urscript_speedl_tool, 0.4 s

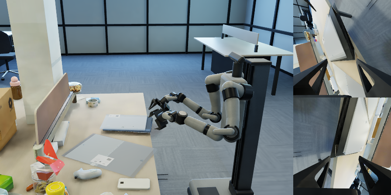R 48 773 1808, -72 64 -27, -61 -77 -21, 79. L 41 748 1578, -56 62 55, 47 78 -41, 80. Base. Camera 834, 0 34 94, 100 0 0

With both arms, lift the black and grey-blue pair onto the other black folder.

speedl(in_tool([-0.092, 0.027, -0.079, -0.13, -0.02, -0.01]), a=5) # right
rq_move(28) # right
speedl(in_tool([-0.064, 0.013, -0.104, 0.12, -0.02, -0.01]), a=5) # left
rq_move(27) # left
set_base([0.000, 0.000, 0.000])
